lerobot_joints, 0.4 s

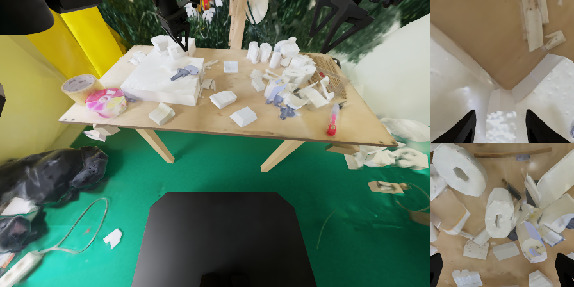R joints -117 37 123 -65 71 -63 -75, 618 -250 138, 1 11 -99, -99 10 1, 99. L joints 101 -16 -114 37 110 -37 -73, 753 148 76, 11 -16 -98, -82 -57 0, 44. Torso joints 300. Base. Camera 220 26 277, 50 0 -87, 0 -100 0
{"right_j1.pos": -117.3, "right_j2.pos": 37.0, "right_j3.pos": 122.9, "right_j4.pos": -65.1, "right_j5.pos": 71.3, "right_j6.pos": -62.9, "right_j7.pos": -75.2, "right_grip.pos": 99, "left_j1.pos": 100.8, "left_j2.pos": -16.2, "left_j3.pos": -114.3, "left_j4.pos": 37.2, "left_j5.pos": 110.0, "left_j6.pos": -37.4, "left_j7.pos": -73.4, "left_grip.pos": 44, "t1.pos": 300.0, "forward.pos": 0.0, "left.pos": 0.0, "turn_left.pos": 0.0}

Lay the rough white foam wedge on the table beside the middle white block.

{"right_j1.pos": -117.3, "right_j2.pos": 37.0, "right_j3.pos": 122.9, "right_j4.pos": -65.1, "right_j5.pos": 71.3, "right_j6.pos": -62.9, "right_j7.pos": -75.2, "right_grip.pos": 99, "left_j1.pos": 100.7, "left_j2.pos": -16.2, "left_j3.pos": -114.3, "left_j4.pos": 37.1, "left_j5.pos": 109.8, "left_j6.pos": -37.4, "left_j7.pos": -73.3, "left_grip.pos": 30, "t1.pos": 300.0, "forward.pos": 0.0, "left.pos": 0.0, "turn_left.pos": 0.0}
